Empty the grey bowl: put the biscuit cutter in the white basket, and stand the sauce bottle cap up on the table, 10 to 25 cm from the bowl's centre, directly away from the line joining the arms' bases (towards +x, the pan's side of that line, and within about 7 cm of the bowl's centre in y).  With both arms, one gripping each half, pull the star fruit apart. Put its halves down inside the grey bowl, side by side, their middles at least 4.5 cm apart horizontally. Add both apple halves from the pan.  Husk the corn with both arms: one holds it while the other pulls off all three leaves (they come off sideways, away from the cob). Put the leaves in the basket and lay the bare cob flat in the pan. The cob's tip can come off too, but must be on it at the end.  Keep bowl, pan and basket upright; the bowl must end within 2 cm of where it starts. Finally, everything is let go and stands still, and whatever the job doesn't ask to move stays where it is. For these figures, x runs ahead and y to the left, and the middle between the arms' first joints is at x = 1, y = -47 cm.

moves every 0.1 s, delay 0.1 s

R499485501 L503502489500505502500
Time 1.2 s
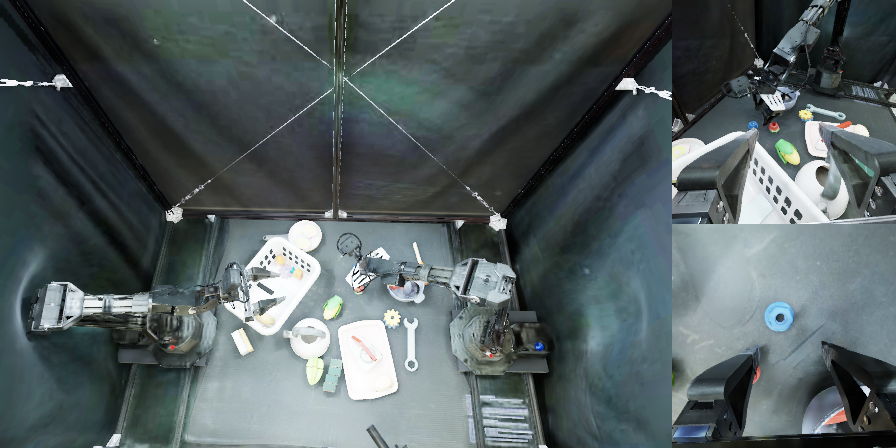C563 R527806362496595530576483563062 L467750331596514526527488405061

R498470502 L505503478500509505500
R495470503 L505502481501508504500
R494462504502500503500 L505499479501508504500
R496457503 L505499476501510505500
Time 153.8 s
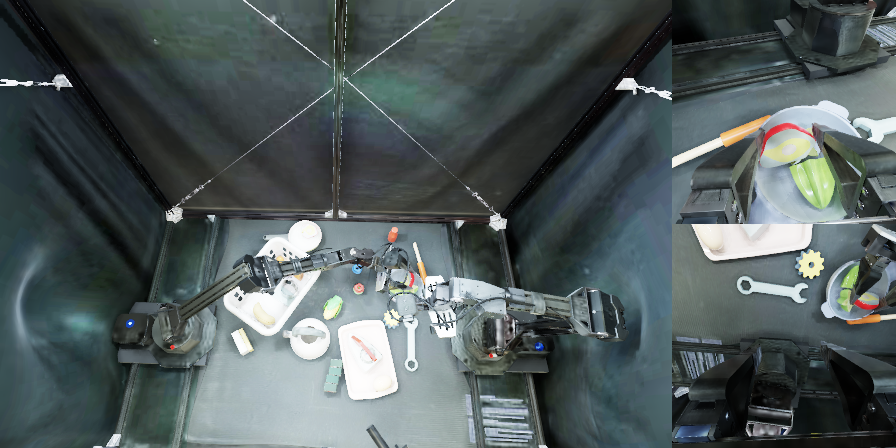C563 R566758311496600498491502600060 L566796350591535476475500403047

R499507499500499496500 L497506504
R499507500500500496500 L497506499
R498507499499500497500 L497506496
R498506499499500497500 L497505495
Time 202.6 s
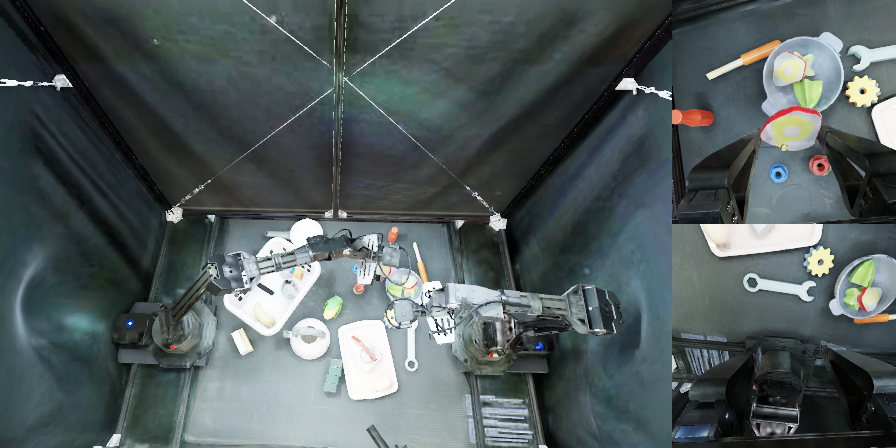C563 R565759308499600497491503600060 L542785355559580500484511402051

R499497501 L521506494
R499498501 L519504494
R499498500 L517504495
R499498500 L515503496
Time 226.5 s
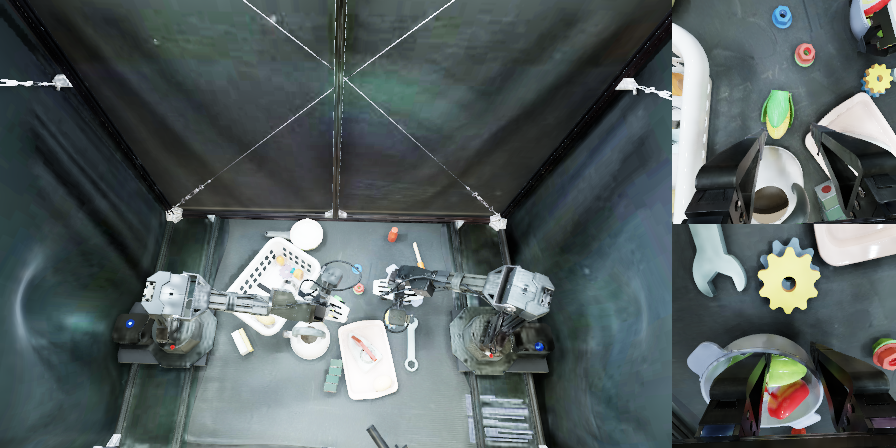C563 R550807338501600498401501513038 L500786329528589537590489459043

R496497503 L495516502501501505500
R496497503 L495516501501501505500
R496498502 L495517501501501506500
R496497502 L496516501501501505500
R496497502 L495516501501501506500
R496497503 L495516501501501506500
R496497503 L496516502502501505500
R496498502 L496516502502501505500
R496498502 L496516502502501505500
R496497503 L496516502501501505500
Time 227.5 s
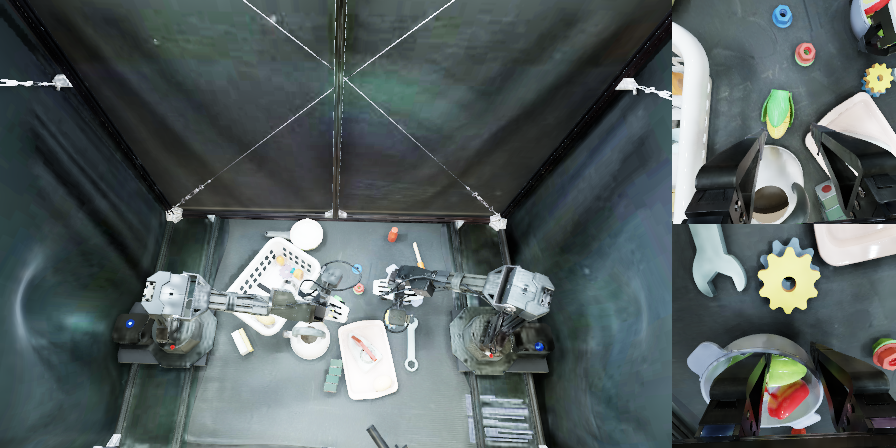C563 R550807338501600498401501513038 L500786329527589537590489459043

R497498503 L496516502501501505500
R496498502 L496516501501501505500
R496497503 L496516501501501505500
R497498503 L496516501501501505500
R496498503 L496513501501500504500
R495498503500499501495 L496512501501500504500
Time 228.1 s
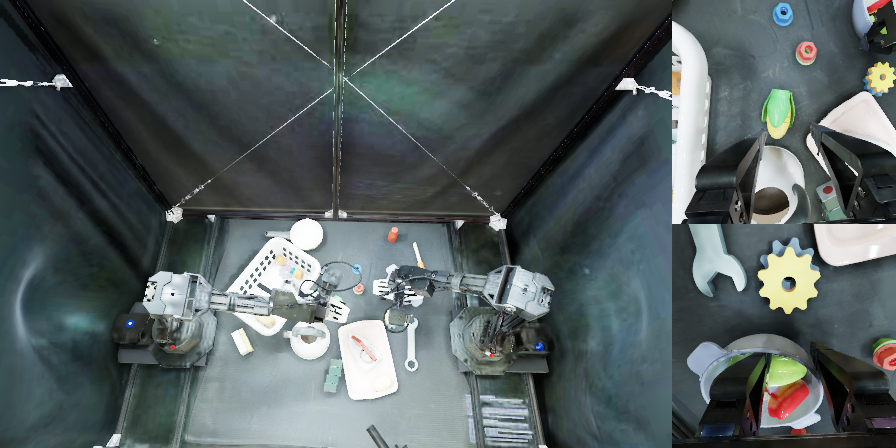C563 R550807338501600498401501513038 L500787329527589537590490458043

R495497503500500501495 L496513501501501504500
R495497503501500501494 L496512502501501504500
R496497503501500501494 L496512501501500504500
R496498502 L496512501501500504500
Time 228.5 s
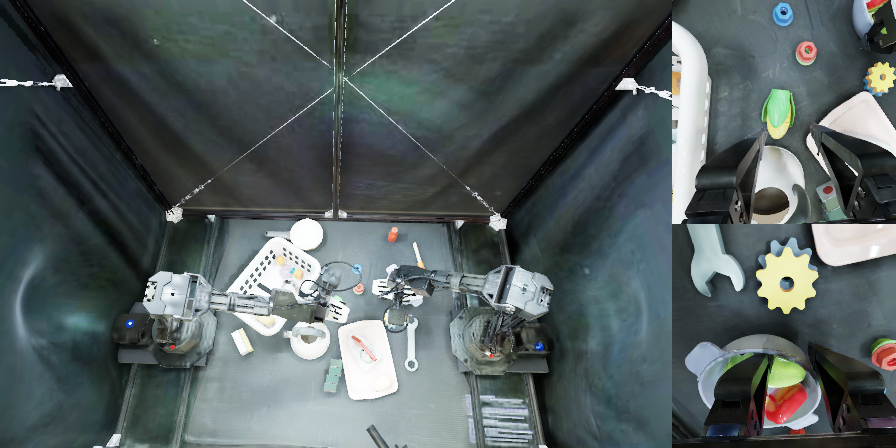C563 R550807338501600498401501513033 L500787329527589537590490458043

R496498502 L497511501501501504500
R496498502500499501504 L497512502501501504500
R497497502 L497511501501501504500
R497496502501500501510 L497512501501500504500
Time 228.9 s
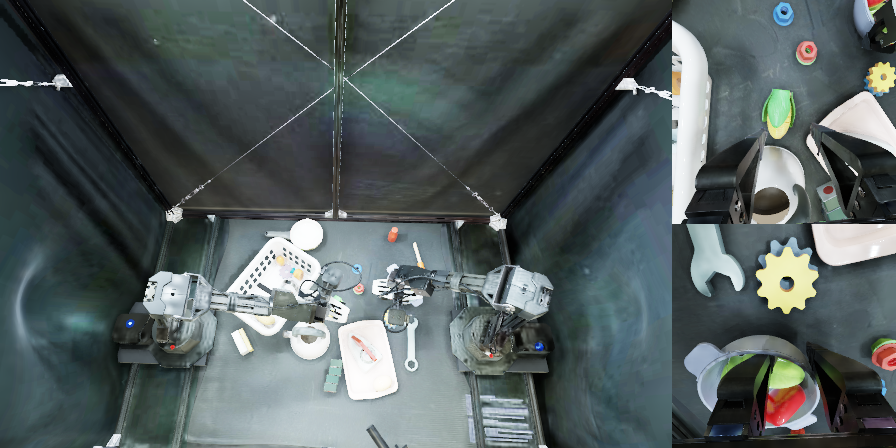C563 R550807338501600498401501513032 L500787329527589537590490458043

R497496503501500501507 L497512501501500504500
R497487503501500501525 L497511501501501503500
R497479503501499501521 L498510501501501503500
R496470505501505502513 L498510501501501503500
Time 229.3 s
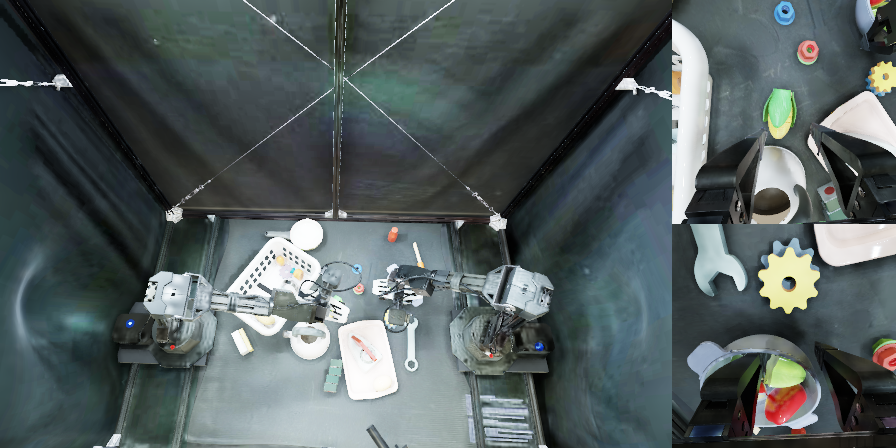C563 R550806338502600498401502512053 L500788329526589537591491459043

R497466507501510502500 L497510501501501503500
R498469509500516502500 L497510502501500503500
R498473510500520503500 L497510502501500504500
R497476511500521503500 L497510501501501504500
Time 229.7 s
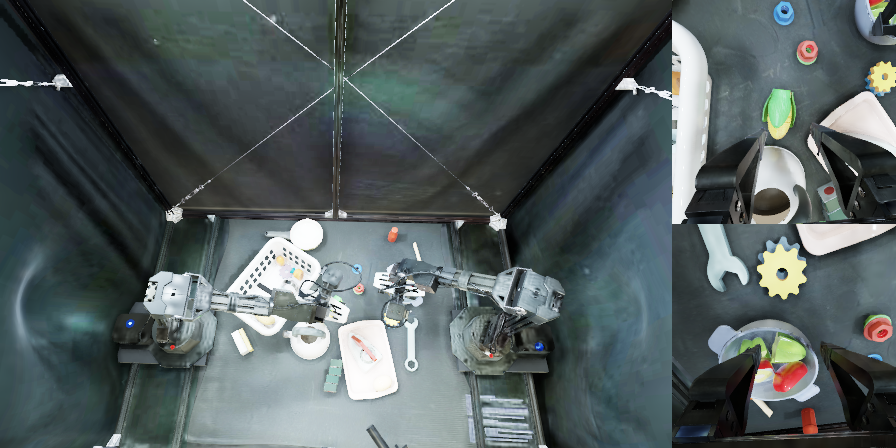C563 R550797339502600497403502526060 L500788329526589537590491458043

R497477510500521503500 L498510501501501503500
R497480509500517503500 L498510501501501503500
R497482508501514503500 L498510500501501503500
R496487506501508502500 L498510501501501503500
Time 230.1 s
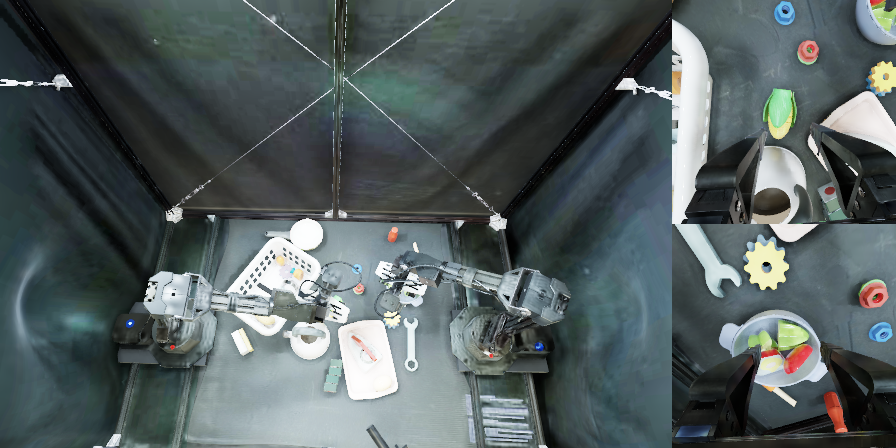C563 R551792342500600496412502548060 L500788329526589537591491459043

R496491504501503502500 L498510501501501503500
R496493504 L497510501501500503500
R496494504 L497510501501500503500
R496494504 L497510501501501503500
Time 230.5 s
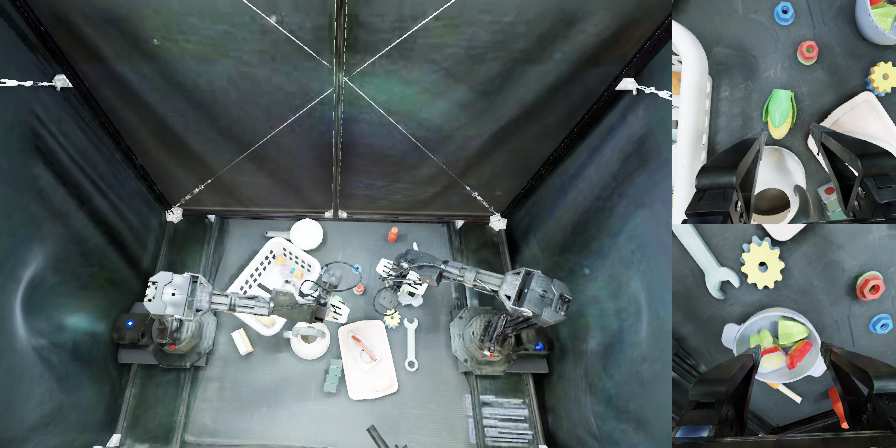C563 R551790342500600496415502552060 L500788329526589537590491458043

R496494503 L497510501501500503500
R496494504 L497510501501500504500
R497494503 L497510501501501504500
R497495503 L497510501501501503500
R497495502 L498510501501501503500
R497496502 L498509501501501503500
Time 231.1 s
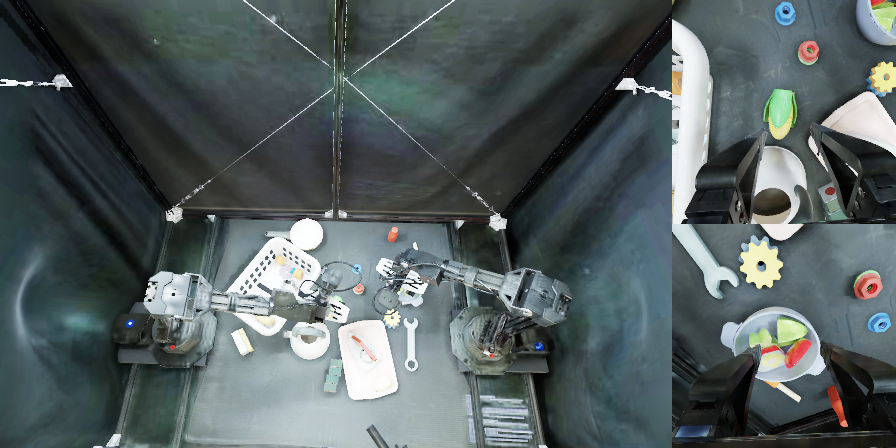C563 R550790342500600497415502552060 L500788329526589537591491459043

R497496502 L497510501501500503500
R497495502 L497510501501500503500
R497496502 L497510501501501504500
R497495502 L497510501501501504500
R497495502 L497510501501500503500
R497496502 L498510500501500503500
R497496502 L498510501501501503500
R497495502 L498510501501501503500
R497495502 L497510501501501503500
R497495502 L497510501501500503500
R497496502 L497510501501500503500
R497495502 L497510501501501504500
R498497502 L497510501501501503500
R498497502 L497510500500500503500
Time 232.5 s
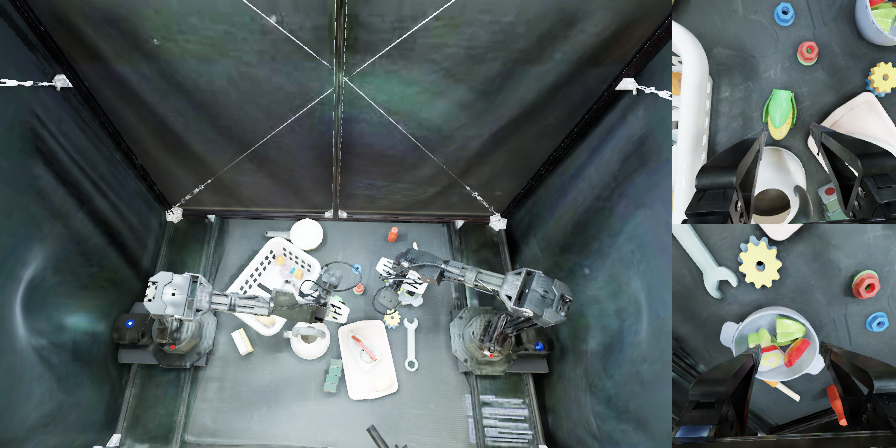C563 R550789342499600497415501552060 L500788329526589537591491458043

R498497502 L497510501501500503500
R498498502 L497510501501500504500
R499498501 L498510501501501503500
R499498501 L497522503501501505500
R499498501 L498532506502501506500
R499498501 L496530506502501506500
R498498501 L496530507502500505500
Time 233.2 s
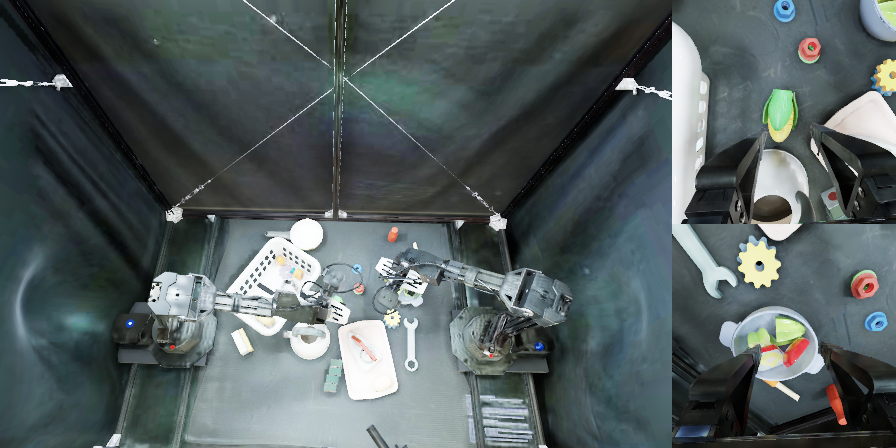C563 R550789343499600497415501552060 L500792329525589538590493457043

R499498501 L496529509501500505500
L495530509501500505500
L494524509501500505500
L495522508501500504500
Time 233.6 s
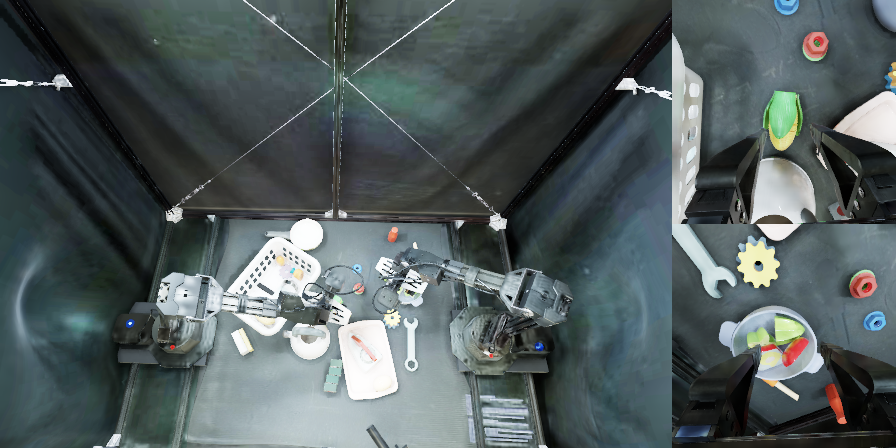C563 R550789343499600497415500552060 L501797330524589538590495457043

L496521508501499504500
L496521508501499504500
L496519507501499504500
L496517508501499504500
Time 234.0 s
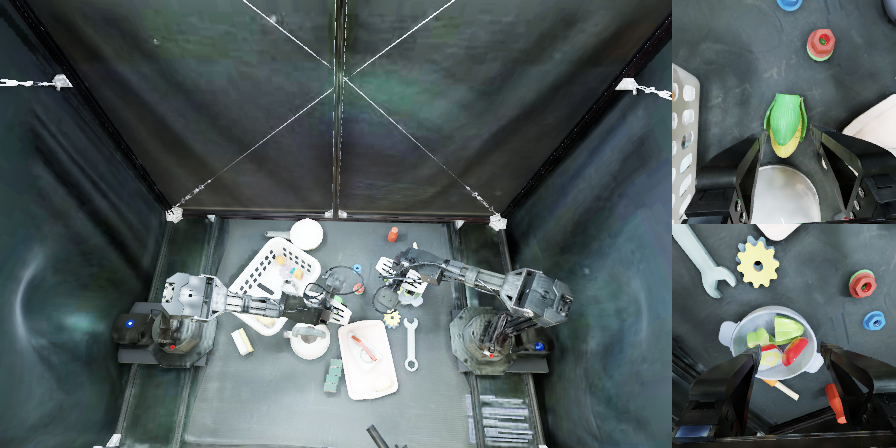C563 R550789343499600497415500552060 L501801331523589538590496457043

L497517507501500503500
L498518508
L498515507
L496513506501499503500
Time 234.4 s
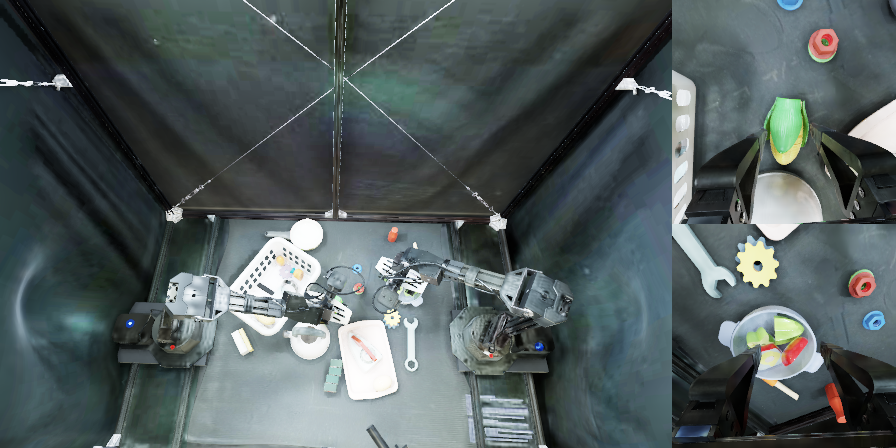C563 R550789343499600497415500553060 L501803332523589539590496456043

L495511505501499503500
L496510504500499503500
L495510505500499503500
L496510504500499503500
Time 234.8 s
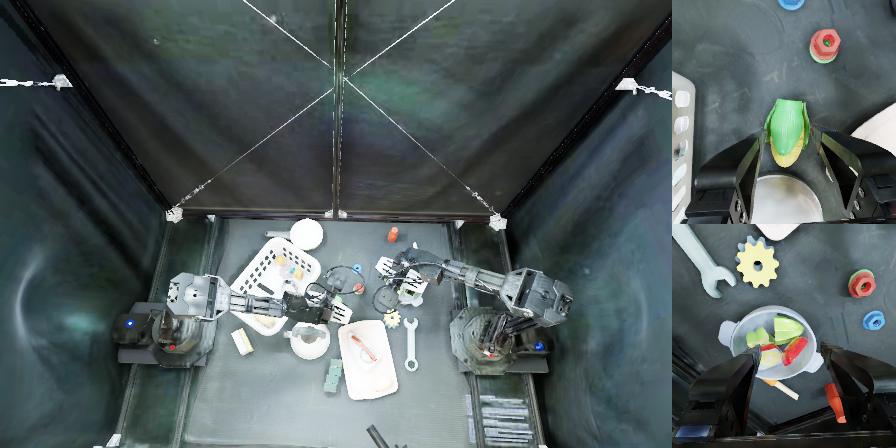C563 R550789343498600497415500553060 L501804333523589539590496457043

L496510505501500503500
L496510504501500503500
L496510504501500503500
L495510504501500503500
L496510504501500503500
L495510504501500503500
L495510503500499504500
L495510503500499504500
L495511503500500503500
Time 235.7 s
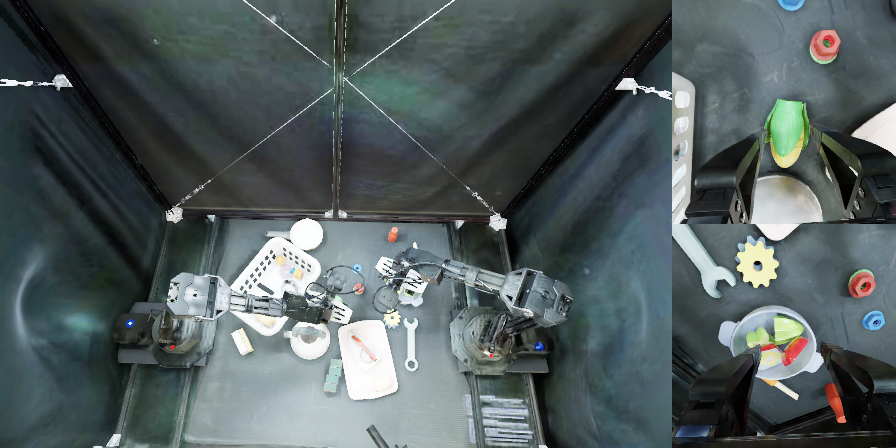C563 R550789343498600497415500553060 L501804333523589539590496457043

L497510504
L497509504
L496509505501500503500
L495509505501500503500
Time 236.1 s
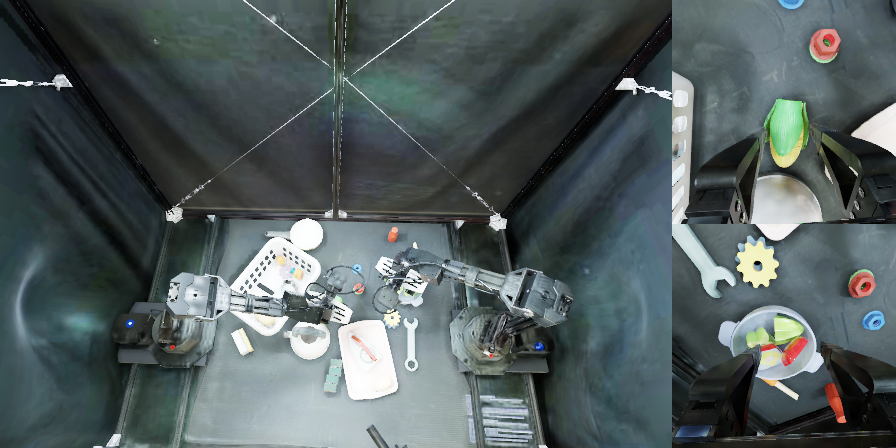C563 R550789343498600497415500553060 L502804333523590538590495457043

L495509505501500503500
L495509504501500503500
L495509504501500503500
L495509504501500503500
L495509504501500503500
L495509504501500503500
L495509504501500503500
L494510504501499503500
L493510505501499503500
L494509504500500503460
L494509504500500504460
L494510504501500504467
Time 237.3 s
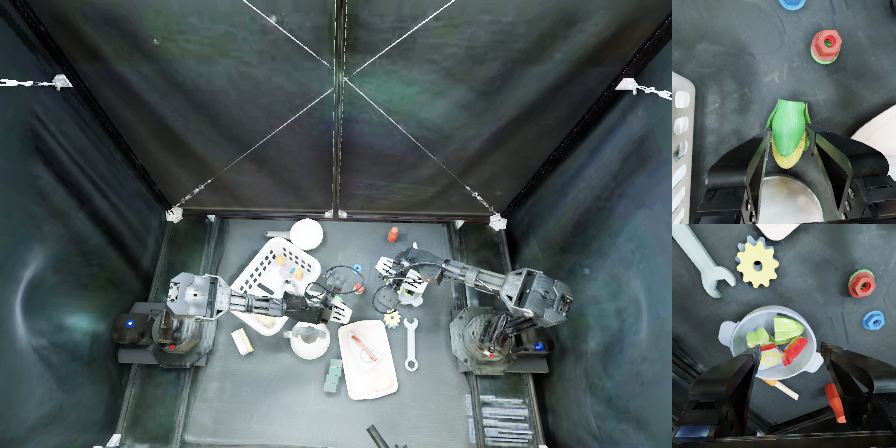C563 R550789343498600497415500553060 L501804333523589539590496457033

L494509504501500503467
L494509504501500503467
L495508504501500503490
L494509504501499503490
L494509504501499503490
L495509504501500503490
L494509503500500503490
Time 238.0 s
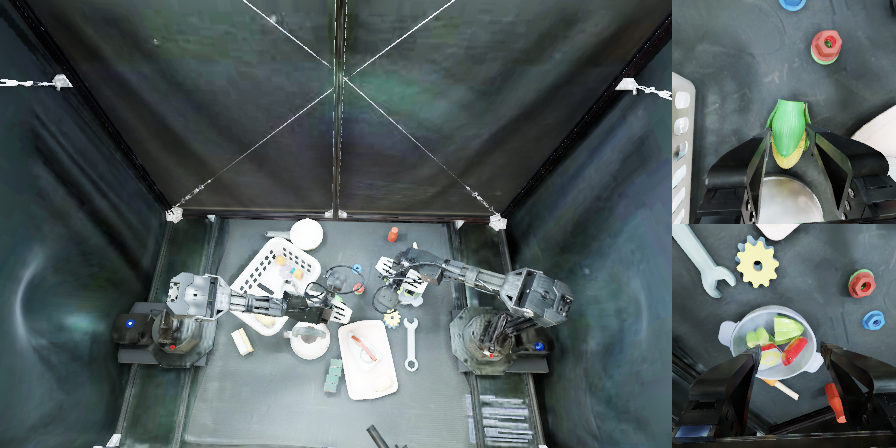C563 R550789343498600497415500553060 L501804333523589539590495457033

L494509504500500504490
L494509504500500504490
L495508503501500503490
L494509504501499503490
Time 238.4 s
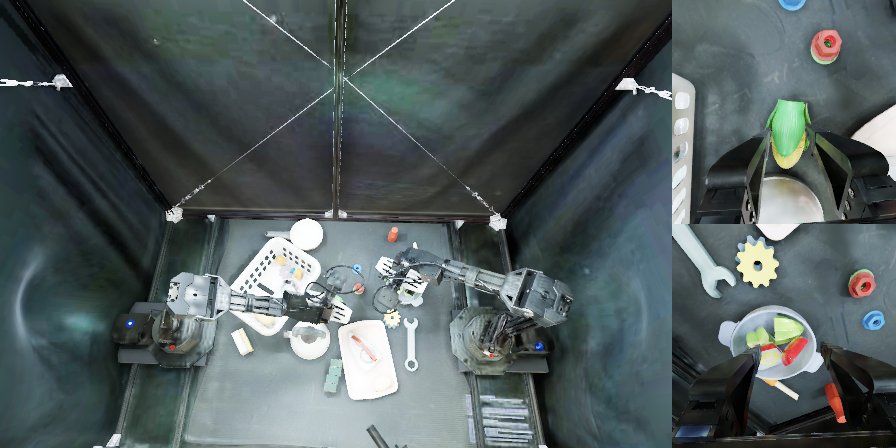C563 R550789343498600497415500552060 L501804333523589539590496457033

L494510503500499503490
L494509503501500503490
L494509503501500503490
L494508503501500503490
L494509503500499503490
L494509504501499503490
L494509503501500503490
L494509504501500504490
L494509504500500503490
L494509503500500503490
L494509503500500504490
L494509503501500504490
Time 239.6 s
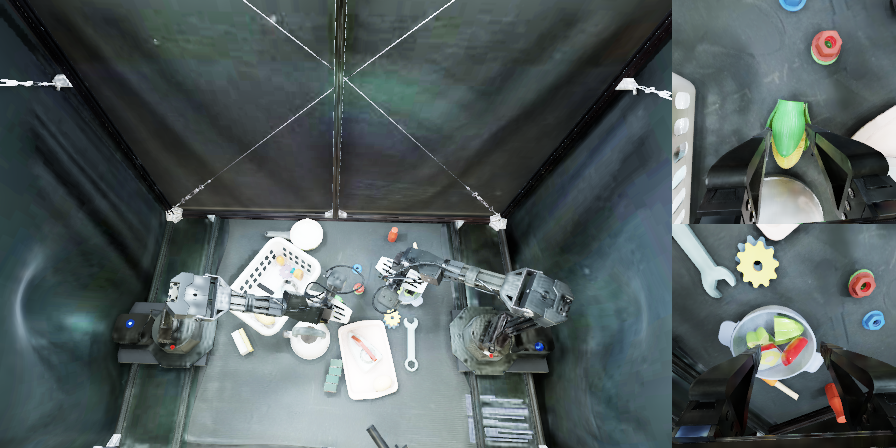C563 R550789343498600497415500552060 L501804333523589539590496457033

L495509503501500503490
L495509503500499503490
L494509503500500503490
L495509503500500503490
L497498503501499503490
R500500499 L499486502501499503490
R498489498497506505500 L502471501501501502490
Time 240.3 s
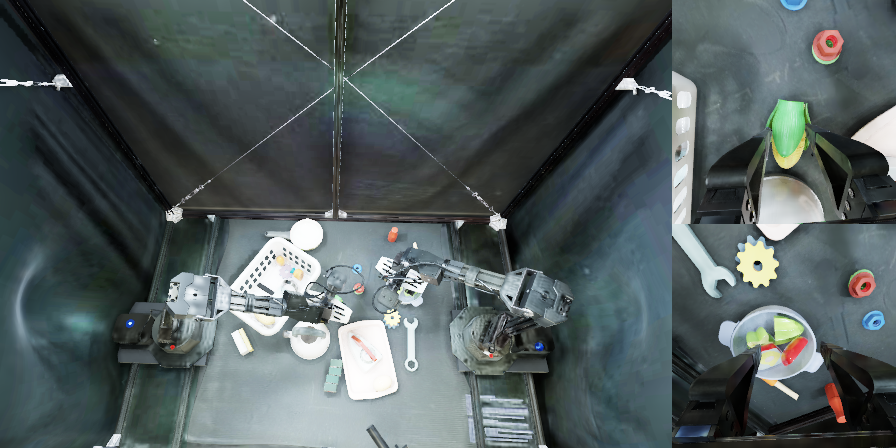C563 R550789343498600497415500552060 L501804333522590539590497457033

R496477498495512510500 L506460499
R496468498493516513500 L506452499502505499490
R494464498492518515500 L505447500503507498490
R491463497492518515500 L502447500502512497490
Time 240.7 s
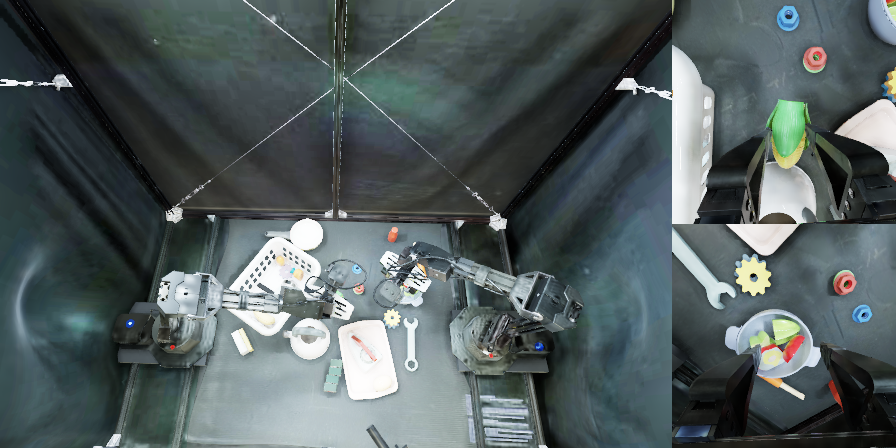C563 R549781342487599492423495563060 L502790334522589539589498454033

R489463497493517516500 L498450500501516497490
R483464497494517516500 L495459501500519496490
R480465498494517516500 L492467504500520495490
R473467499494517516500 L490476507501520495490
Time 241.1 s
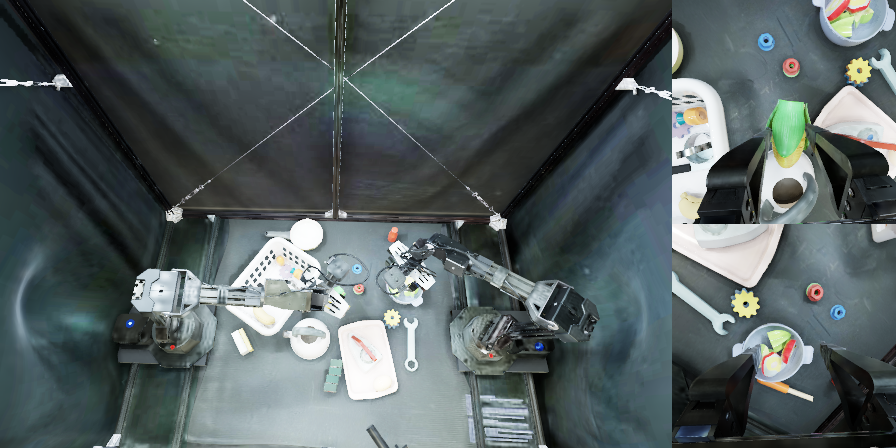C563 R545769341467594489439488578060 L501772332535587534577494436033

R469470501495518516500 L489480507501520494490
R465472501495518516500 L489482506502520493490
R463472500495517516500 L489482506503519492490
R462471497494515516500 L489482507506518491490
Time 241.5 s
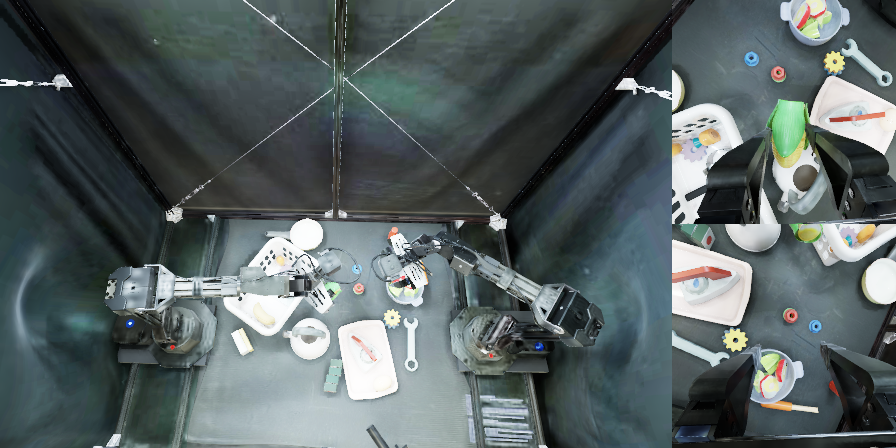C563 R535759342449586494461483591060 L498763333551583524556490418033

R463471496493515516500 L489482508507517491490
R464470497492515516500 L489481508509516490490
R465469496492514516500 L488481510510515490490
R467467496491514517500 L487481511512513489490
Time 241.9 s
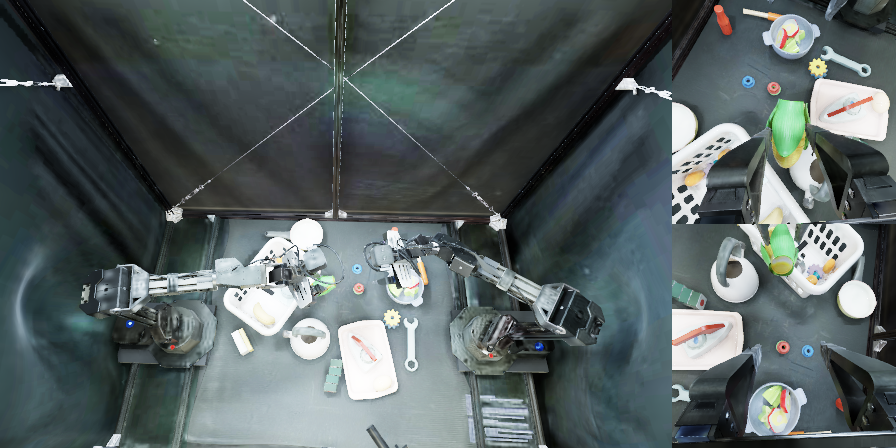C563 R524749342434575498482486597060 L494754335566573519535493407033

R468467495490514517500 L486482512512512489490
R466471495490512515500 L488486512512509491490
R465476496491510513500 L490491511510506493490
R470484497493507509500 L493497508507503496490
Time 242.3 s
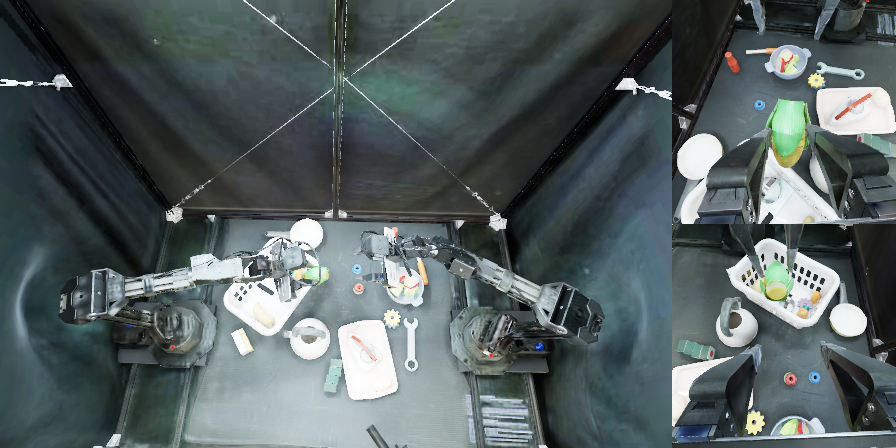C563 R514739341421562503500495600060 L488744338578559519520505402033

R474494498496503505500 L497503506503501499490
R477500499498501503500 L501508504
R479503499 L502510504
R482503498 L503510504
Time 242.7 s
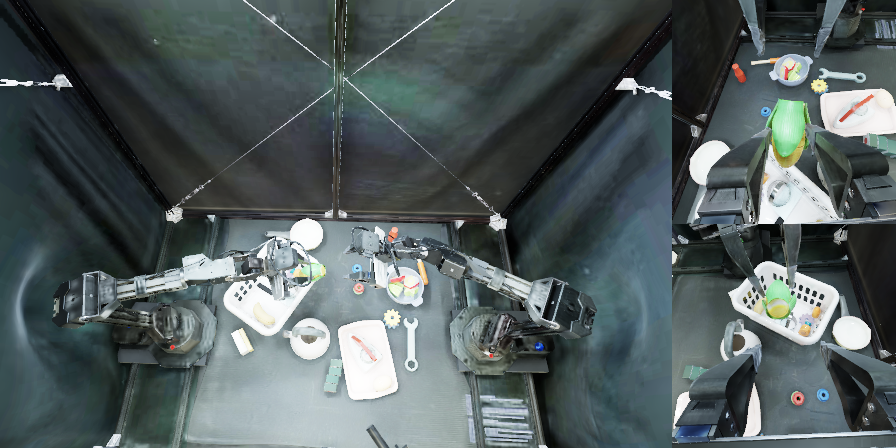C563 R507737341418558504505500600060 L487742339581555520519508402033

R485502498 L502510504
R487501499 L503510504
R487501499 L503510503
R488502498 L503510503
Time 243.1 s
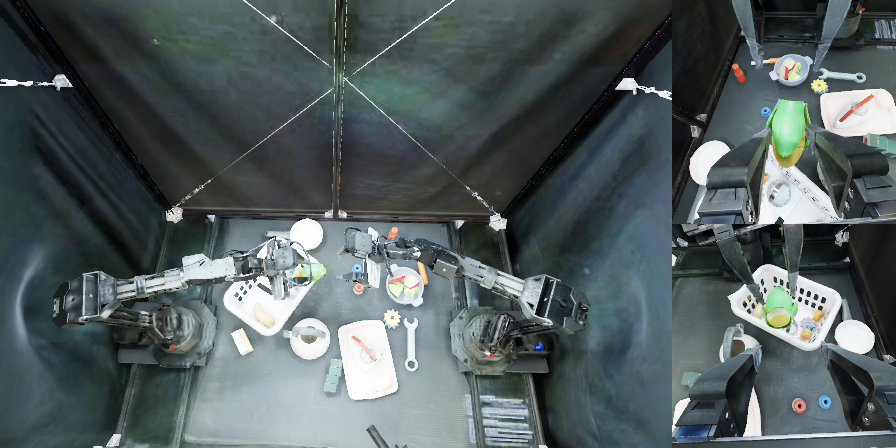C563 R502739341418557504505500600060 L487742339581555520519508402033

R488502498 L502510504
R489501497 L503510503
R492500498 L503510503
R494499497 L503510503
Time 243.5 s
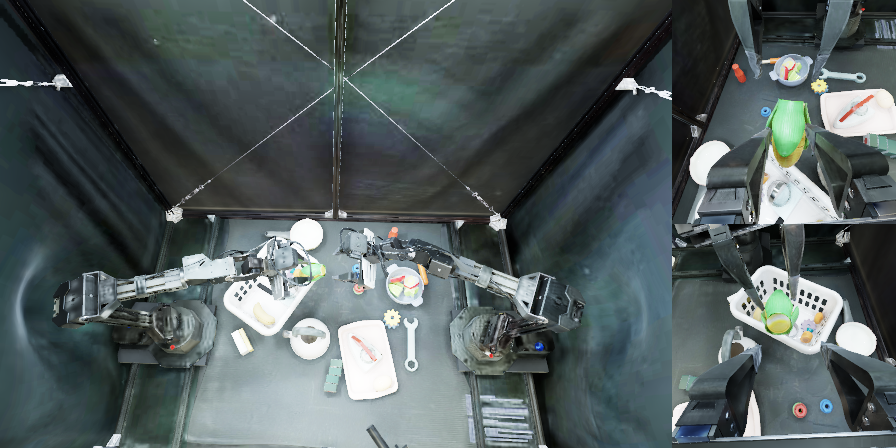C563 R500740342418557504505500600060 L487742339581555520519508402033

R495498498 L502511504
R496499498 L502510504
R496498498 L502511503
R496499498 L503510503
R496498498 L503510503
R496499498 L503510503
R497499498 L503510503
R497499498 L503510503
R497499498 L503510503
R497499498 L503510503
R497499498 L502509503
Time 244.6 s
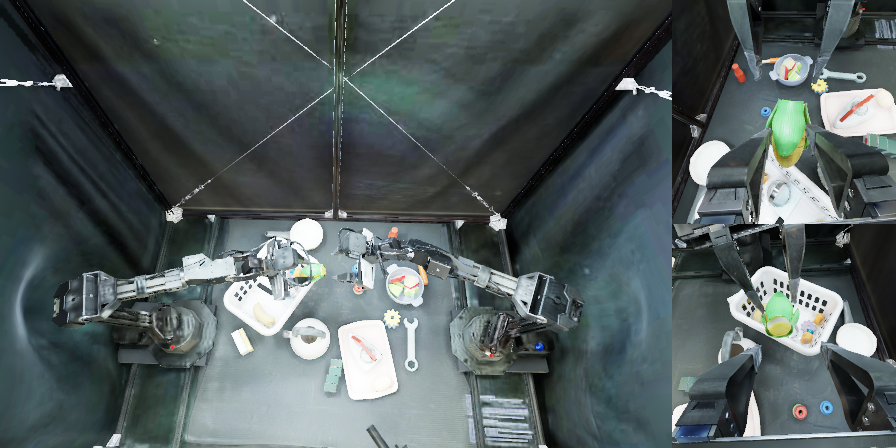C563 R499740341418557504505500600060 L487742339581555520519508402033

R497499498 L501506503
R498499499 L501504502
R498499499 L501503501
R498499499 L501503501
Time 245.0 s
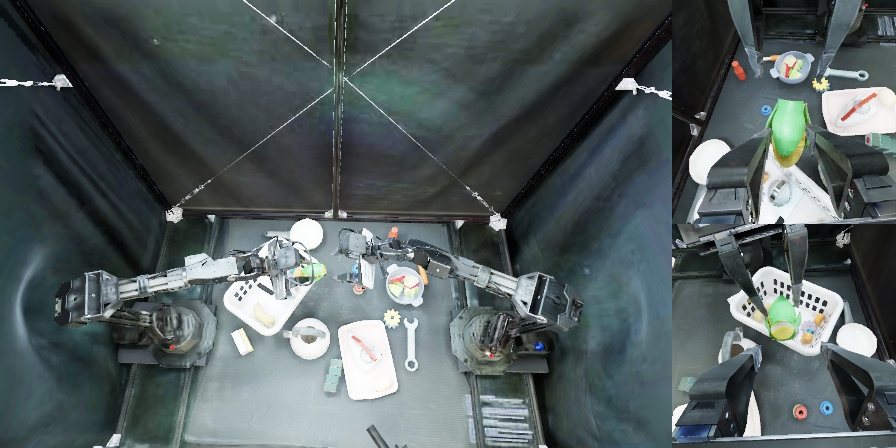C563 R499740341418557504505500600060 L487744340580556520519508402033

R498499499 L501502501
R498499499 L501502501
R498499499 L501502501
R498500499 L500502501
R498499499
R498499499
hold
L501502499
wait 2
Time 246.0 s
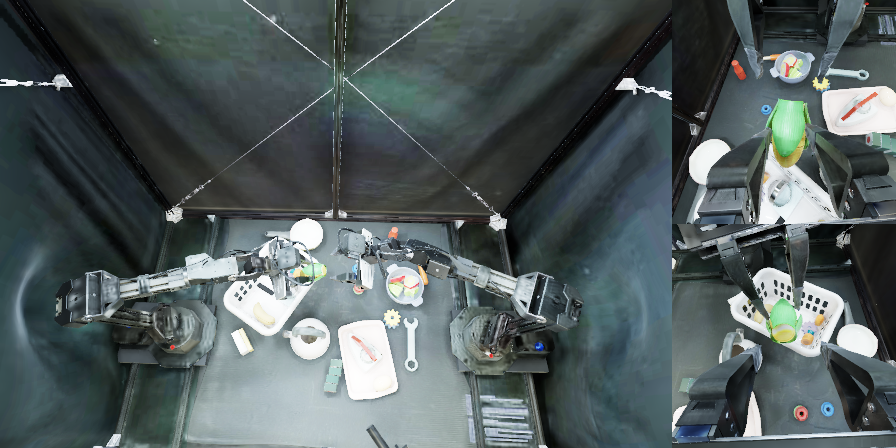C563 R499740341418557504505500600060 L487744340580556520519508402033

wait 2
R494506497500500502500
R488510494500499504500
R490511495
R491513496
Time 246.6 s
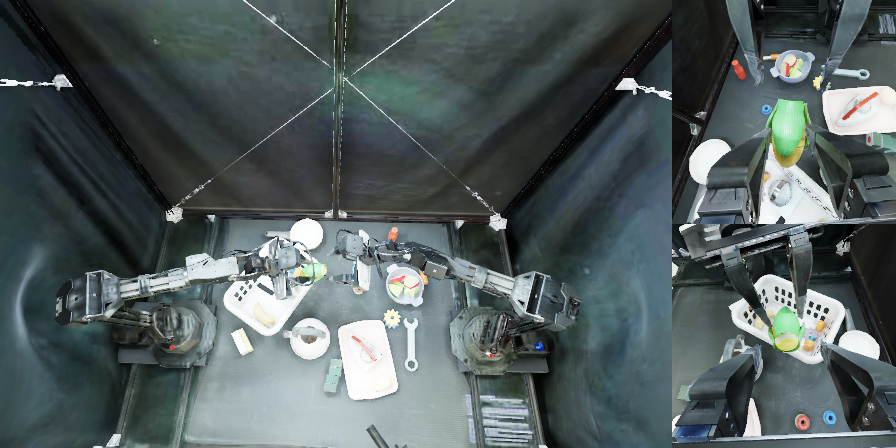C563 R496740340415553504505500600060 L487744340580556520519508402033

R492513497500500500500
R492512497
R493510497
R494509499
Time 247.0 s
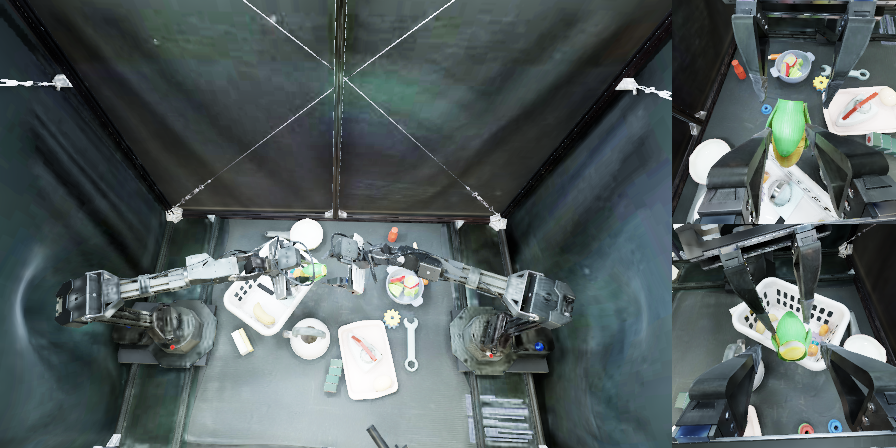C563 R492742339415552504505501600060 L487744340580556520519508402033

R495507500
R495504501
R494503500
R495503500
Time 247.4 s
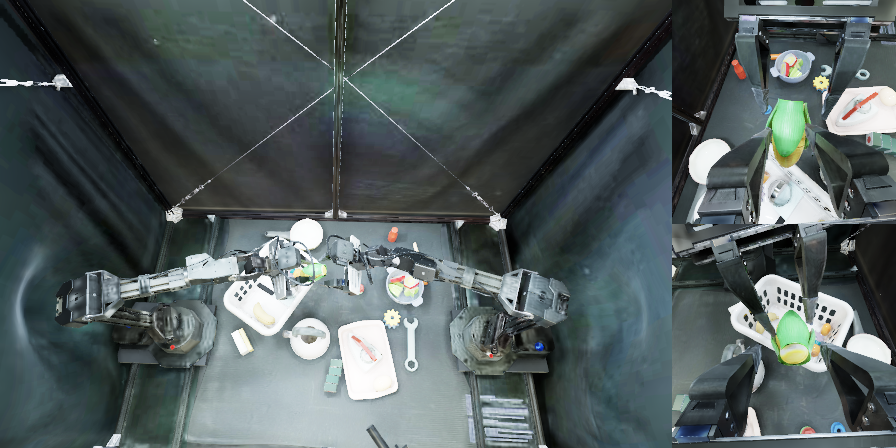C563 R490745339415553503505501600060 L487744340580557520519508402033

R497501500
hold
hold
R500499500
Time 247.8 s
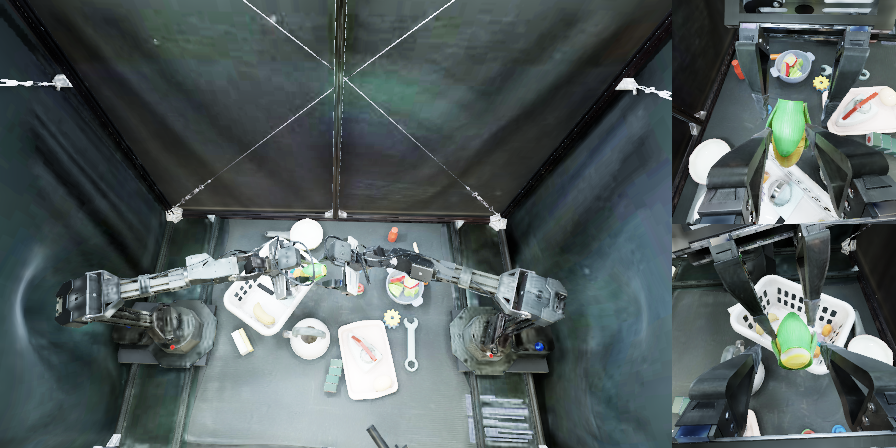C563 R489746339415553503505501600060 L487744340580557520519508402033

R500500500501499501460
R500500500501499501460
R500501500501500500460
R501501498500500500460 L499499502
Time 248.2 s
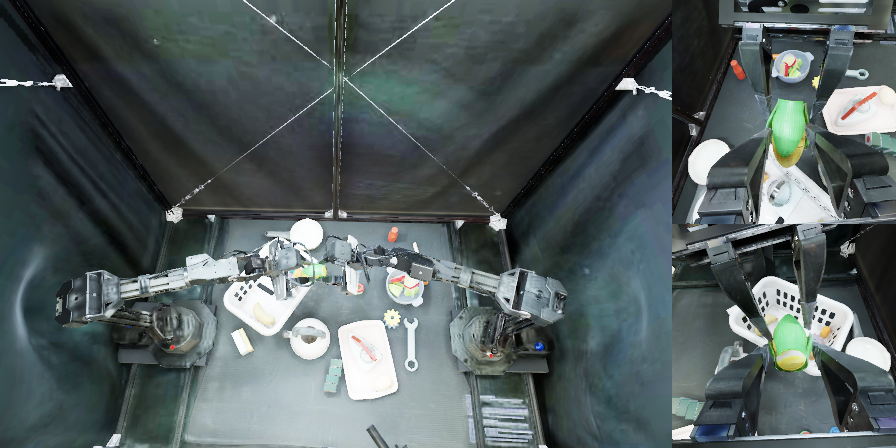C563 R489746340415552504504500600043 L487744339580557520518508402033

R501501498500500500460
R501501498500500500460
R501501498
R501501498 L499500502
R501501498
R501501498
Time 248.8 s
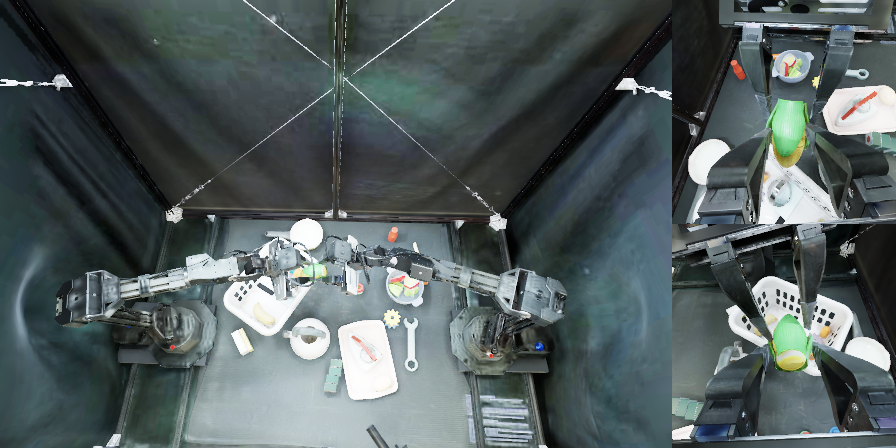C563 R489746340415552504504500600043 L487745340580557520518508402033

R501501498
hold
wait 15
L499494502
L498488503
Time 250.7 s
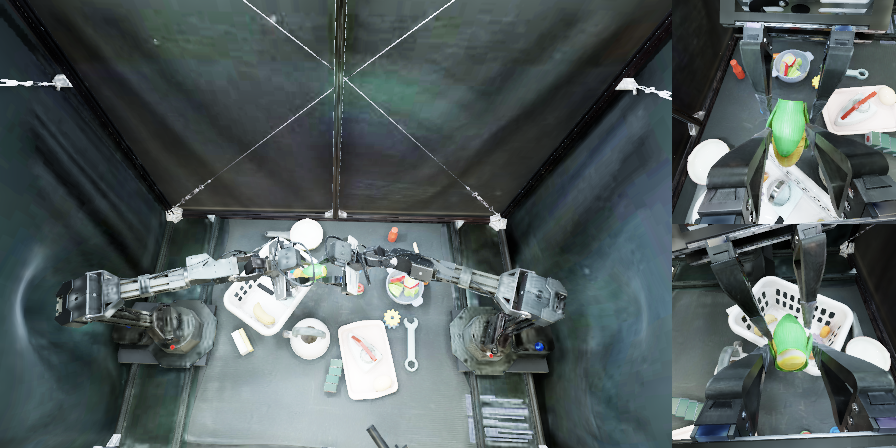C563 R489746340415552504505500600043 L487745339580557520518508402033

L498482504
L498478505
R500502501 L496473507
R500502502 L496471507
